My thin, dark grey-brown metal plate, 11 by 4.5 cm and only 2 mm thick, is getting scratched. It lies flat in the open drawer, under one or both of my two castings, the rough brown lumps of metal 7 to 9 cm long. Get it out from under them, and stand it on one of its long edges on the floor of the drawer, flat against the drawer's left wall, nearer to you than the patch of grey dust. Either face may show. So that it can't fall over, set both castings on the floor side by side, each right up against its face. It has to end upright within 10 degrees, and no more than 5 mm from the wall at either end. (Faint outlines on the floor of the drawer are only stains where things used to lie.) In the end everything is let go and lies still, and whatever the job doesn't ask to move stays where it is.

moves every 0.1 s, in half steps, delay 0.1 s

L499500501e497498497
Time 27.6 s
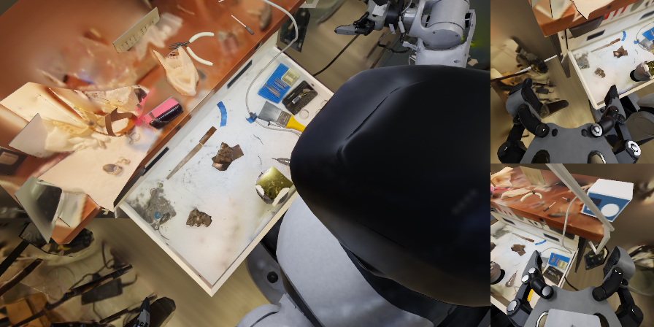C580 R560678382409524533533495594121e623705295 L432683203467557575591499541121e519682140

L497500506499502499500e491492492
L494502511494504497500e480480483
L493504518490508496500e469470475
L492506525489510494500e459460470
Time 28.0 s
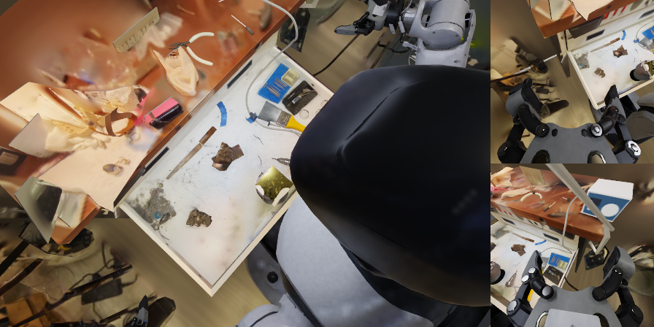C580 R560678382409524533533495594121e623705295 L431683205469559574592499539121e516679138

L489508531484510493500e450450468
L490514538483512492500e439442468
L492518545480514492500e432434472
L494528548477516492500e424426478
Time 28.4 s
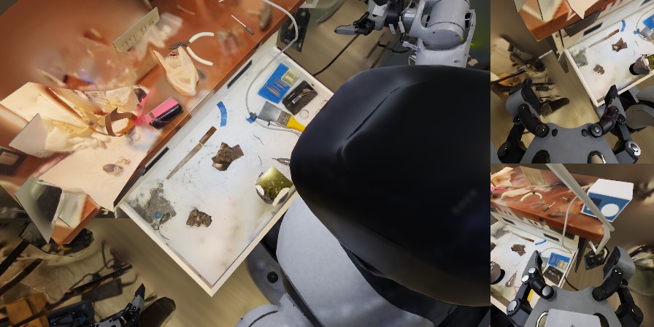C580 R560678382409524533533495594121e623705295 L429684211477568570595498532121e505669132

L497536554475516492500e415420486
L502546558473516490500e409416497
L507556561470518490500e402414510
L514566559470518490500e400416527
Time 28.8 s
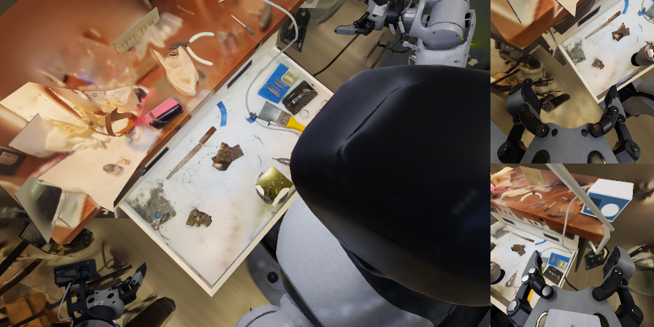C580 R560678382409524533533495594121e623705295 L429692224490581557598497521121e485651132

L520576559469518492500e400420541
L526584557467520493500e400426558
L533592552467522496500e403434572
L538596547469522497500e410444585
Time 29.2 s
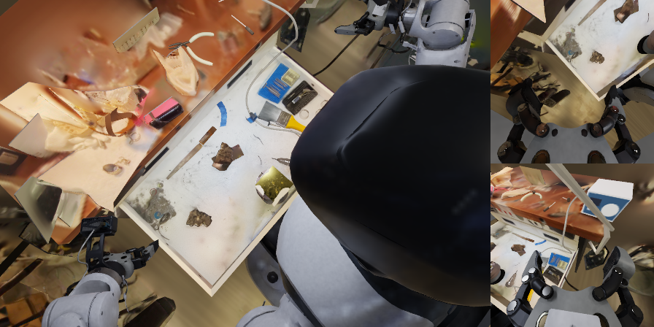C580 R560678382409524533533495594121e623705295 L432706234499591542599497511121e468638140

L547600541470522499500e417456595
L551602534472522500500e425466603
L554600528473524501500e435476610
L558596524476524501500e445488612
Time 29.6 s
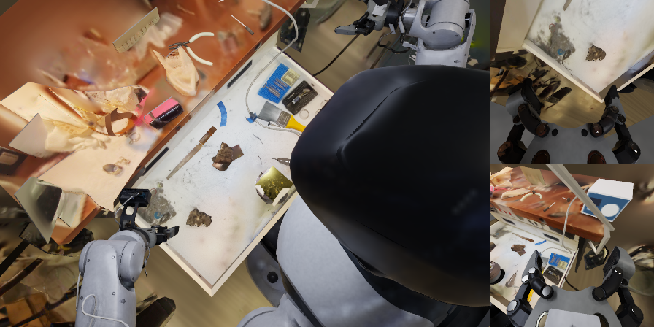C580 R560678382409524533533495594121e623705295 L441725243503597524600498496121e452629159

L561592518479524504500e456498612
L561586513482526504500e468504606
L559580508484524501500e476510600
L554572506487522501500e485514592
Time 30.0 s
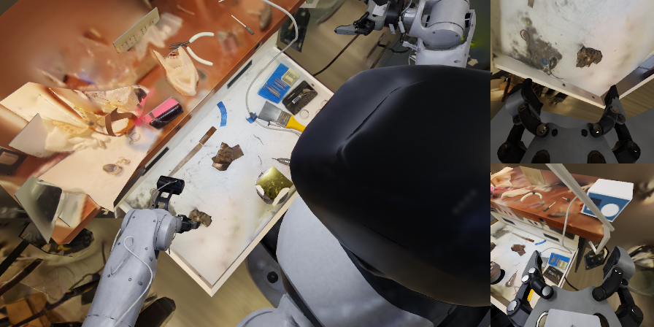C580 R560678382409524533533495594121e623705295 L452742247503599510598499480121e444628181

L550562504490520504500e492516582
L544552501492518503500e496518569
L537540500493516501500e500516554
L525530500496510501500e502512538
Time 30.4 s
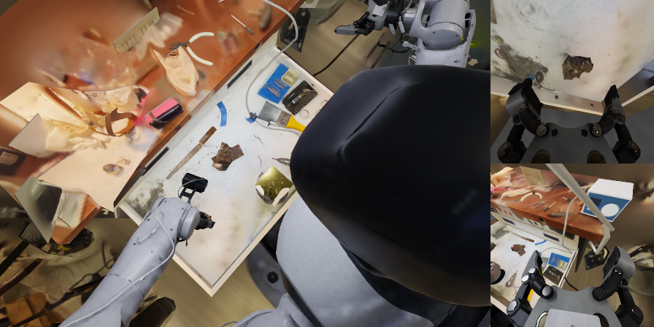C580 R560678382409524533533495594121e623705295 L461753248502600504594499467121e442631196

L517518500e500506523
L506508497e500502508
hold
hold
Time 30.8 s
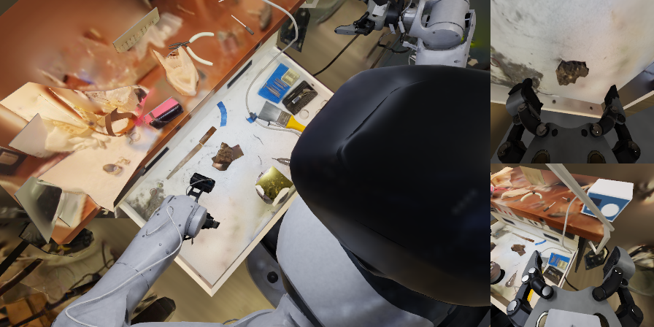C580 R560678382409524533533495594121e623705295 L464756248502600502593499464121e442632201

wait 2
L496510496500504500492
L494518492500508500492
L496524487500510500488e503490528
L496524487500510500492e504486535
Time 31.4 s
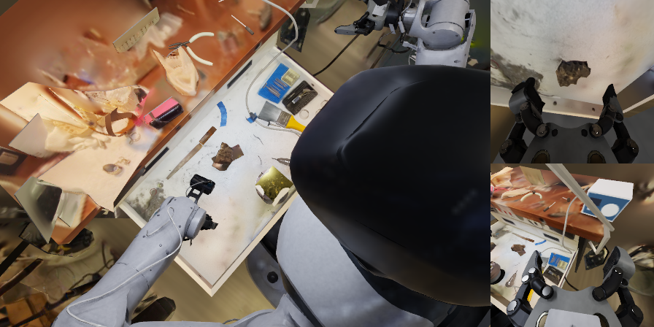C580 R560678382409524533533495594121e623705295 L464758247502600503592499461113e442633201

L491522492497506503495
L493522496
L499524499
L501526499e507500535
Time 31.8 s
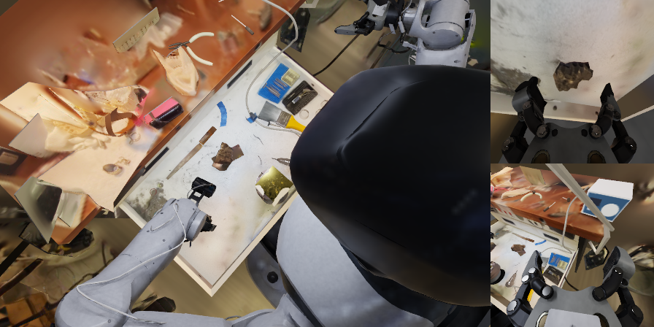C580 R560678382409524533533495594121e623705295 L462763246502600502591499458107e443632207

L501528499e510498544
L496524499
L494516500
L500512497
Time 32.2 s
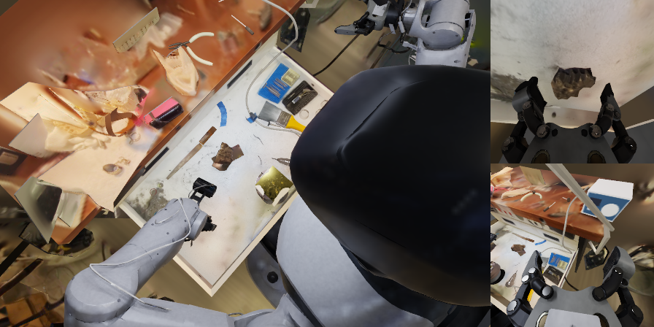C580 R560678382409524533533495594121e623705295 L462768246502600502591499458107e444633213

L501506499500500500460e506492523
L501502499500500500460e507490521
L497498500501502501460
L497500500501502501460
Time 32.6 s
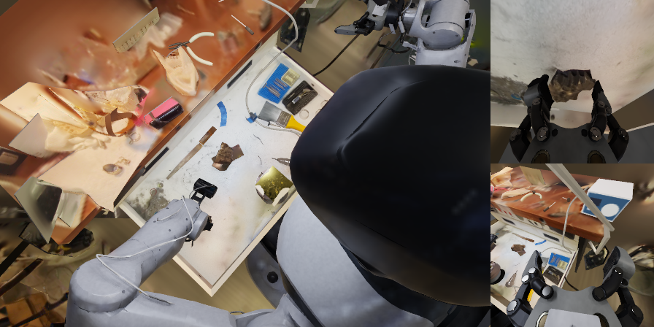C580 R560678382409524533533495594121e623705295 L463769246502600502591499458072e445633215

L500500500500500500460
L500500500500500500460
L499500501500500500460
L500488500
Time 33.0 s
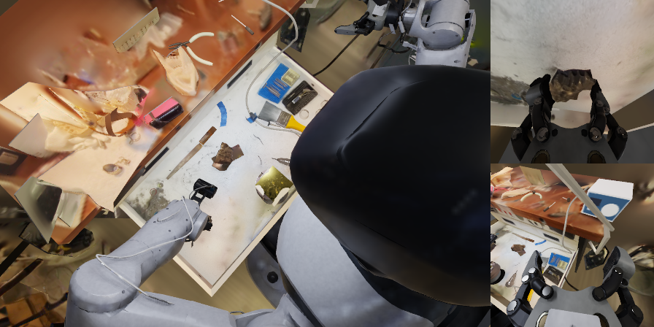C580 R560678382409524533533495594121e623705295 L463769246502600502591500458069e445633215

L500478500
L499472501
L499472501e507466510
L500472500e507464513
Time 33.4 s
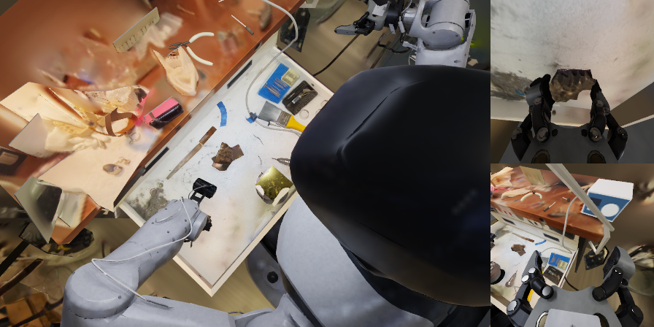C580 R560678382409524533533495594121e623705295 L463765246502600502591499458069e445630214

L499472501
L499472501
L500472500
L500472500
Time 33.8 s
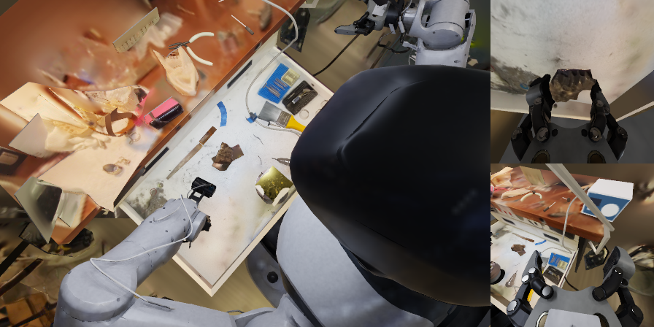C580 R560678382409524533533495594121e623705295 L463760246501600502590500457069e445624215

L500472500
L499482501
L499492501e504490504
Le504494507
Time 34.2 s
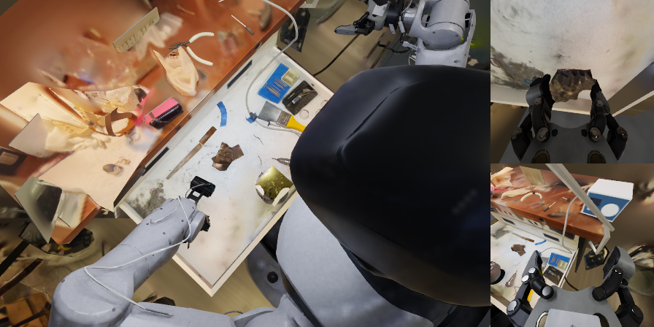C580 R560678382409524533533495594121e623705295 L462756246501600503591500458069e446620214

hold
hold
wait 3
L501500504e500500503
L501502510501492499490e501502504
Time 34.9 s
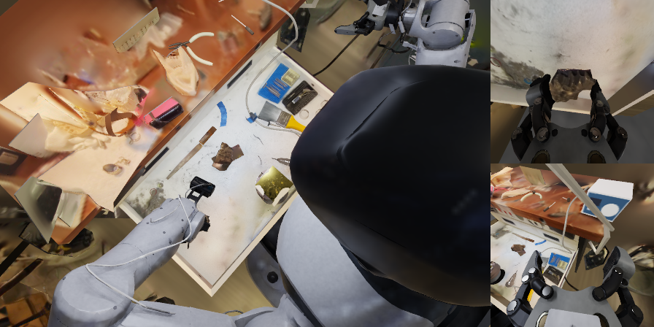C580 R560678382409524533533495594121e623705295 L462756246502600502591500458069e446620214

L500504520504480499490e501506507
L497508531506472500490e500510511
L497510540506466500490e501514516
L496510544506458500490e501516518
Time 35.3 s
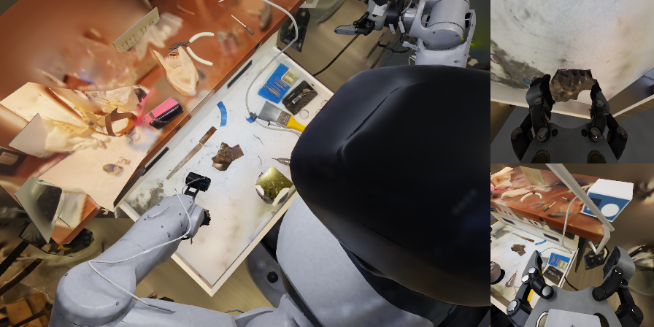C580 R560678382409524533533495594121e623705295 L463756250502600505596500473069e446621216

L494510548504454499490e503518520
L493512550504452499490e504520521
L492512551506448500490e504520521
L493512547504446499490e506520523
